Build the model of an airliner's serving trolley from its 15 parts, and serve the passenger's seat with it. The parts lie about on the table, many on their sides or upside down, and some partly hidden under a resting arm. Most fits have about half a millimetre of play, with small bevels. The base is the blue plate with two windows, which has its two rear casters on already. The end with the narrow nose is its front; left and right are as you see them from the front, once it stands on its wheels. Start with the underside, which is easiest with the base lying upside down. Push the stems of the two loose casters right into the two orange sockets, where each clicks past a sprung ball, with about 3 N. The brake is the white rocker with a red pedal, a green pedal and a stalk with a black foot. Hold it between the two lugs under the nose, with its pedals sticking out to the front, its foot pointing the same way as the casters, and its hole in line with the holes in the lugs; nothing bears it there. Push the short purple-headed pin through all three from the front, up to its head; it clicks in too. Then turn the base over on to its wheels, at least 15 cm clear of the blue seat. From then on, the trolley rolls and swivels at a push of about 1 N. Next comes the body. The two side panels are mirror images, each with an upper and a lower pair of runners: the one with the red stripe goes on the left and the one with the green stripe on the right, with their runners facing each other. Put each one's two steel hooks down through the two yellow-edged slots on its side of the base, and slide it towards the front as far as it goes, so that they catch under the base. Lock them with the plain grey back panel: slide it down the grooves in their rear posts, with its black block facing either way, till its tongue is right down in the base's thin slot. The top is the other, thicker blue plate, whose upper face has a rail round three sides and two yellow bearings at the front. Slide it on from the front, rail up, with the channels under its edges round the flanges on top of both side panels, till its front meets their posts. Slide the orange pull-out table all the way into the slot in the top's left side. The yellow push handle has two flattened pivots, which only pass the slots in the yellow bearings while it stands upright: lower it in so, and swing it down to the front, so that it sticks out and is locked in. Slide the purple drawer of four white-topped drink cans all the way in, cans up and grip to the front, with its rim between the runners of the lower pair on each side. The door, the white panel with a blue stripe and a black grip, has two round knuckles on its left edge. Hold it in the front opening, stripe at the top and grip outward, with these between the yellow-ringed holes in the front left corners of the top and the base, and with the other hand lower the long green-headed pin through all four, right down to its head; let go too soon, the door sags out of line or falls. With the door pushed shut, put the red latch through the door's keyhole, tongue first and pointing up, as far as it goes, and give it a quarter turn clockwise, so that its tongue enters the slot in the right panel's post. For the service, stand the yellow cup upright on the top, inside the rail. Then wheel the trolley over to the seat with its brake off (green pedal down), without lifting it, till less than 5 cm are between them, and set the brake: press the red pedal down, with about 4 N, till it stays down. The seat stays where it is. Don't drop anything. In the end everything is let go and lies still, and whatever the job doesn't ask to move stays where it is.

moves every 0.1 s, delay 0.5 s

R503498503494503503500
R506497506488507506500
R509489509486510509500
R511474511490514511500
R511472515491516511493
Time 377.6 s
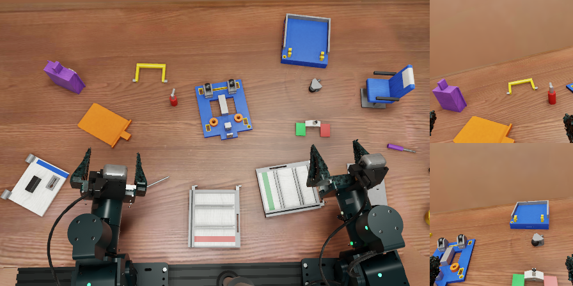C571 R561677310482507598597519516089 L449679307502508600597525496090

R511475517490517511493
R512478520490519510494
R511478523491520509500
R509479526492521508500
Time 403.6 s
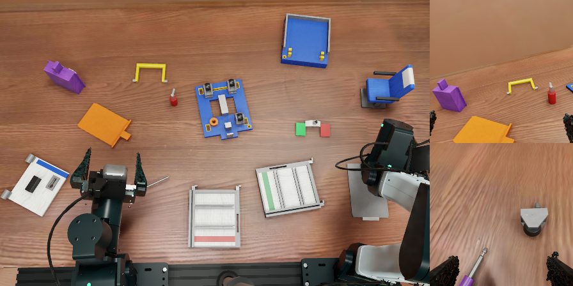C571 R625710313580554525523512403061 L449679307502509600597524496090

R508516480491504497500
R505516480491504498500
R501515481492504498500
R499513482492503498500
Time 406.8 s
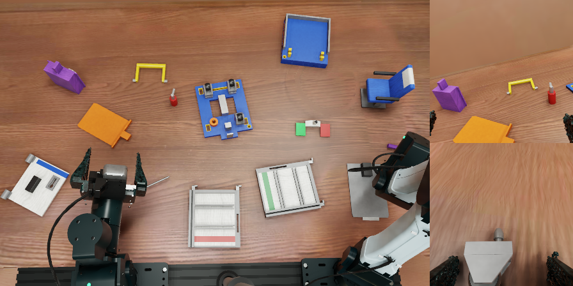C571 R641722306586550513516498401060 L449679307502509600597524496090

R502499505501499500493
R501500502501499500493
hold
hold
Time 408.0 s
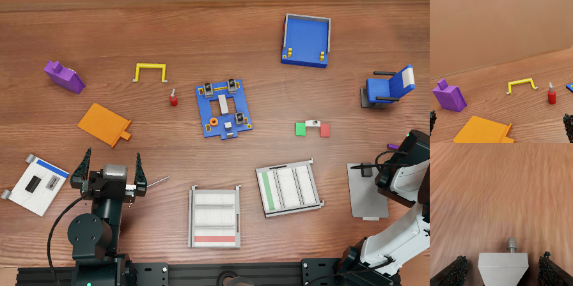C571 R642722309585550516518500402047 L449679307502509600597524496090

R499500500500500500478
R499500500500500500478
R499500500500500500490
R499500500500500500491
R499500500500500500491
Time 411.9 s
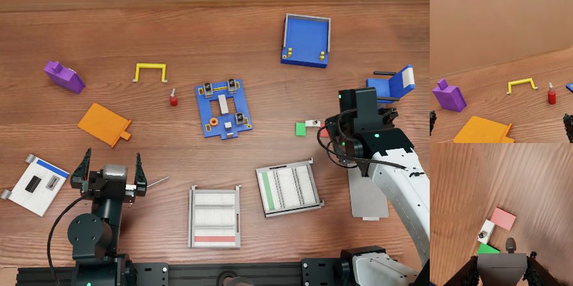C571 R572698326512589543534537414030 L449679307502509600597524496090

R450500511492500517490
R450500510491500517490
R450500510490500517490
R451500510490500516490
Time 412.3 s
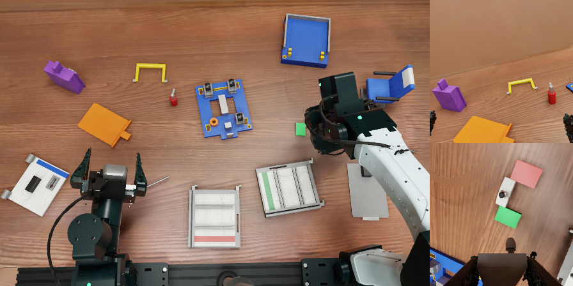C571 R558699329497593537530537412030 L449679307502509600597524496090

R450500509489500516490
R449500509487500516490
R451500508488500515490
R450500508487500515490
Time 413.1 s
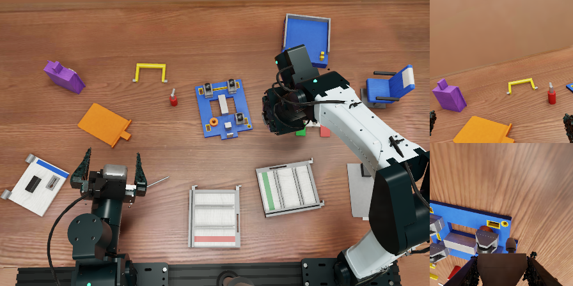C571 R531703336471594517523524406030 L449679307502509600597524496090

R461499504488501511490
R466499503489500509490
R473498501492500508490
R478501500494500506490
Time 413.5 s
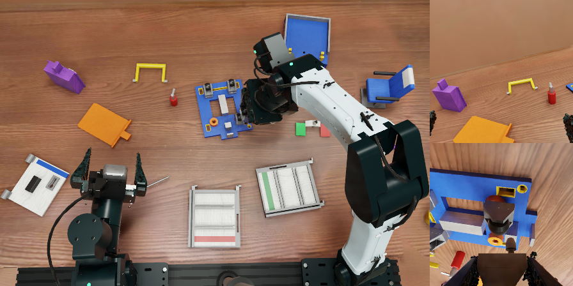C571 R518706340460592504520514403030 L449679307502509600597524496090

R482503499495500505490
R484504499495500504490
R486505499495500504490
R486504499496500504490
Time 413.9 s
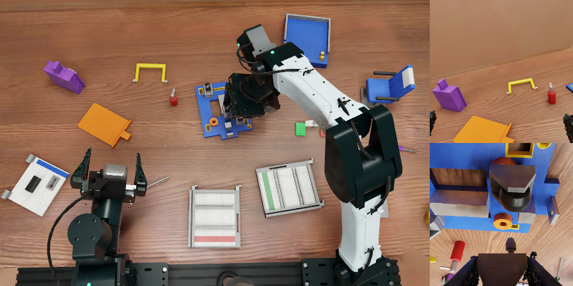C571 R508707342454588495519504402030 L449679307502509600597524496090

R486504499496500504490
R486504499496500504490
R487502500497500504490
R489500500498500503490
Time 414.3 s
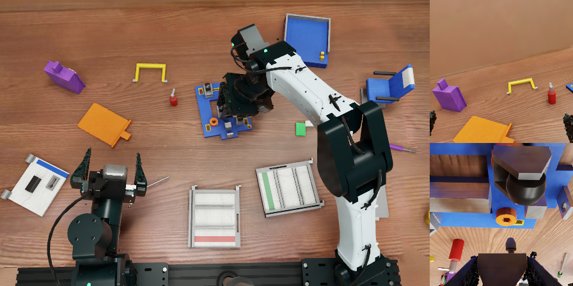C571 R505709342451587492519501402030 L449679307502509600597524496090

R489498500499500503490
R490497500499500503490
R490498500499499503490
R491498500499499503490
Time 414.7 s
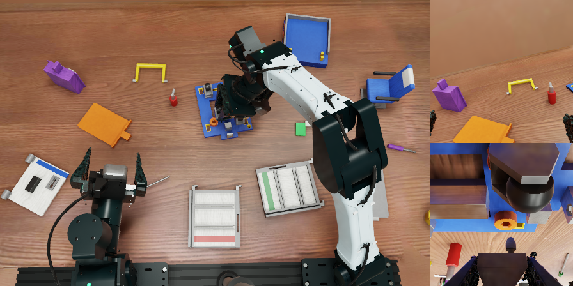C571 R503711342450586489518498402030 L449679307502509600597524496090

R492498499
R495499499
R498499500
hold
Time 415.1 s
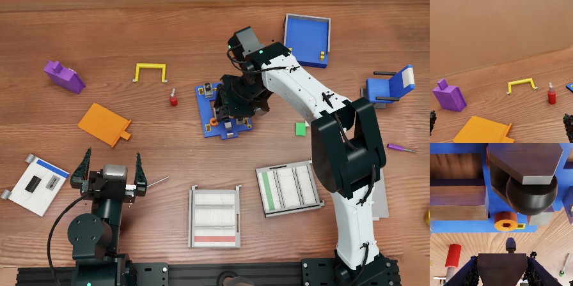C571 R503712342450586489518498402030 L449679307502509600597524496090

hold
hold
R501504500
R501507499
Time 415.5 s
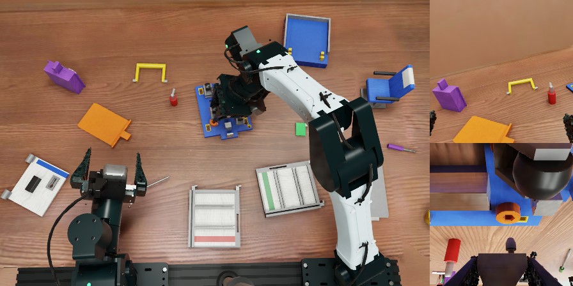C571 R500711342448585488519498402030 L449679307502509600597524496090

R501510499
R501510499
R502513496
R503515495
R503514494
R504513492497499498490
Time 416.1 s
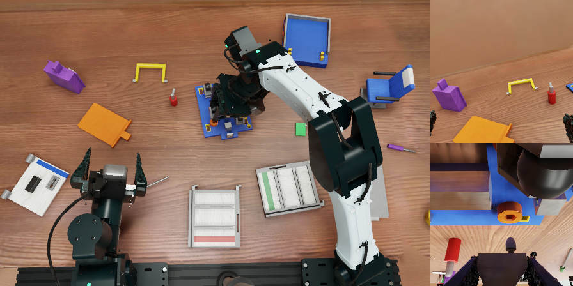C571 R500711343448584488519498402030 L449679307502509600597524496090

R504512492497499498490
R504510493497499498490
R504509493
R504508494
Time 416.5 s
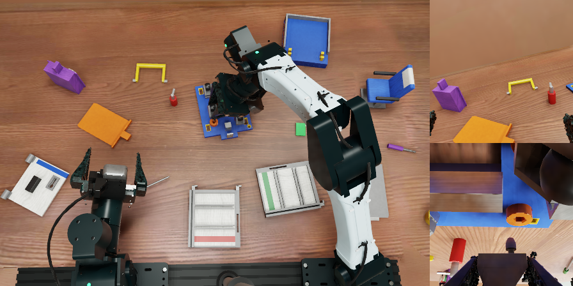C571 R499712344447584490519500402030 L449679307502509600597524496090

R503506494
R503506495
R502504496
R502502498
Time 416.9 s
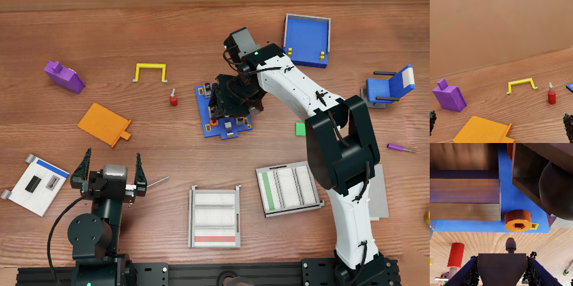C571 R499714344447584489519499402030 L449679307502509600597524496090

R501501499
hold
hold
R500501500
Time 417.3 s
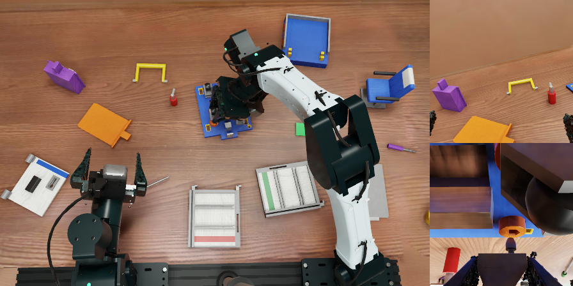C571 R500715343448584488519497402030 L449679307502509600597524496090

R500502500
hold
R500502500
R500502501
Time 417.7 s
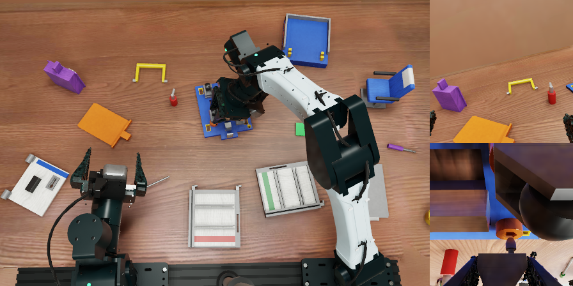C571 R500715342448585487520497402030 L449679307502509600597524496090

hold
R500501502
R499501502
R499502502
R500502502
hold
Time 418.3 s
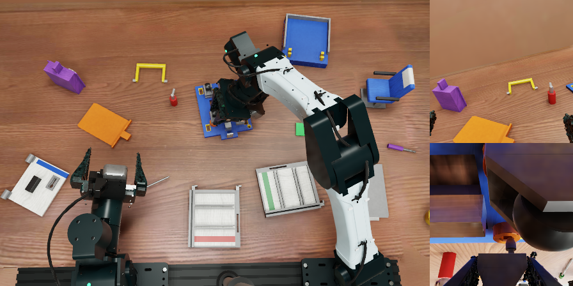C571 R501716342449585486520496402030 L449679307502509600597524496090

R500502501
R500502500
R500503500
R500503500
R500503500
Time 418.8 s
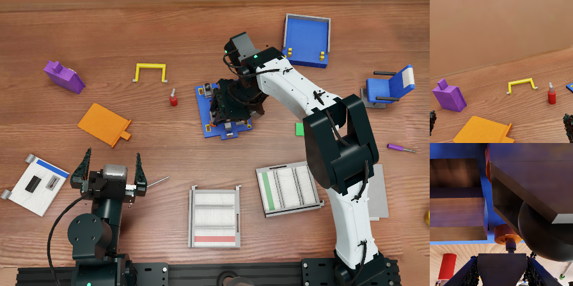C571 R500717342448585487520497402030 L449679307502509600597524496090

R500503500
R500502500
R501502500
hold
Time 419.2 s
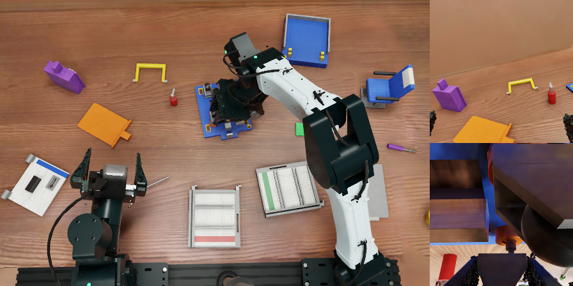C571 R500717342448585487520497402030 L449679307502509600597524496090

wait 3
R500504500
R500507499501500499490
R500508499
R501508499501500498490
R502510497500500497490
R504512496499500496490
R505514494498500495490
R506515493497500494490
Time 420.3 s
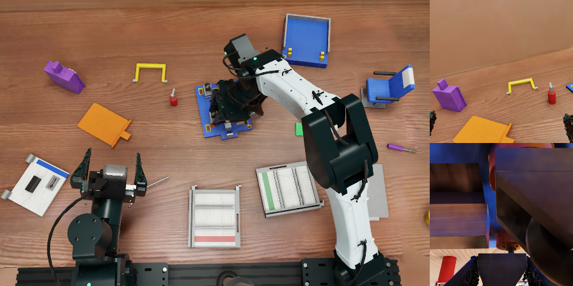C571 R500718342448584487520498402030 L449679307502509600597524496090

R506515493497500494490
R505515494498500495490
R505515495498500495490
R505511496498500496490
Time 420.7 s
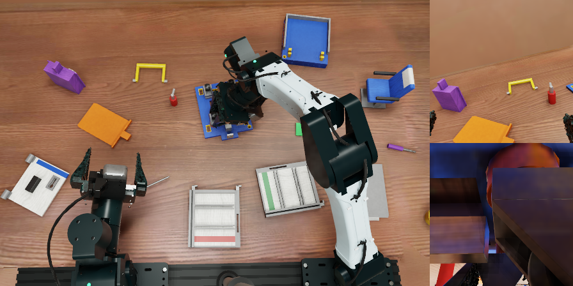C571 R500720342448584488520498402030 L449679307502509600597524496090

R504508499499500497490
R502504501500500498490
R501501502501500499490
R501501502
R501501502
R501501502
R501501502
R501501502
R501501502
R501501502
R501501502
R501501502
R501501502
R501501502
R501501502
R501501502
R501500502
R501500502501500499531
R501500502501500499531
R500500501500500500519
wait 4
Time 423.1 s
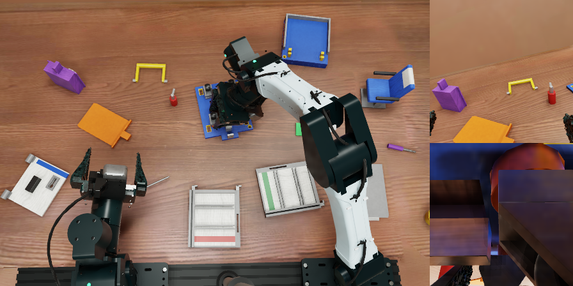C571 R500720342448585488520498402050 L449679307502509600597524496090

hold
R503493501
R507487502
R513474504
R518461508
R514462512504501503500
R506467514507501504500
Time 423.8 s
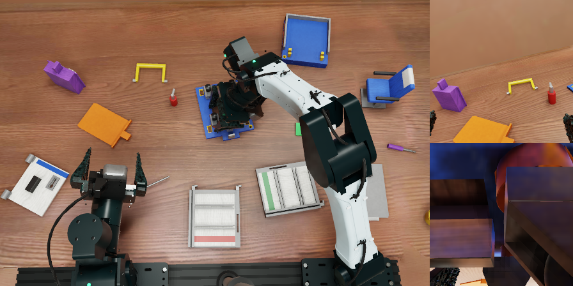C571 R500721342449585488520498402060 L449679307502509600597524496090

R501471510507501504500
R500472509506501504500
R500472508506501504500
R499472509506501504500
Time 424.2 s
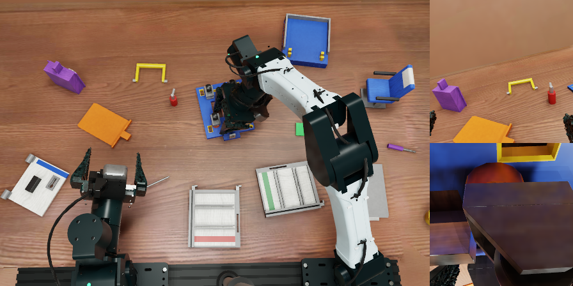C571 R504719340452586483521492403060 L449679307502509600597524496090

R499473508506501505500
R498478507505501504500
R498487501502500503500
R497497499
R498502498
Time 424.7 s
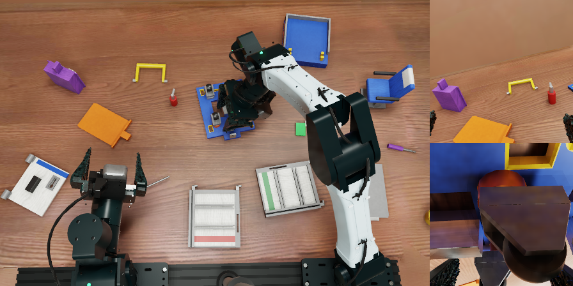C571 R506717341452586484522493403060 L449679307502509600597524496090

R498502498
R498502498
R499502498
R499503499
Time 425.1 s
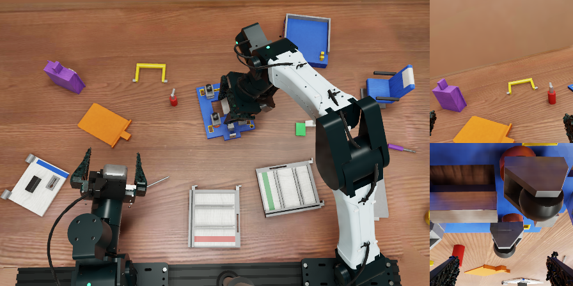C571 R506711344450586489521499402060 L449679307502509600597524496090

R500503499
R500503499
R500503499
R500503499
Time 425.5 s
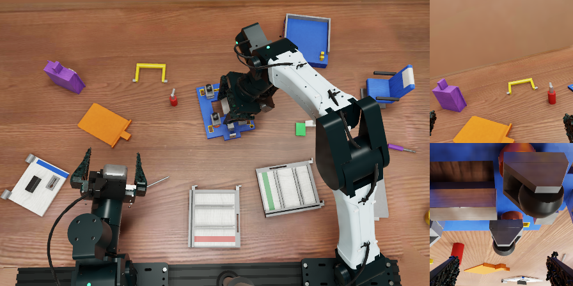C571 R506711343449585488521499402060 L449679307502509600597524496090

R500503499
R515500497501502496500 L509494502498505501496
R530497494502505492500 L518487505496510503500
R541494493503506489500 L524479506495514504500
R547488496506507487500 L529471508497516505495
R549487496507507486500 L531471509498517506495
R550491493506506485500 L531474510498517506500
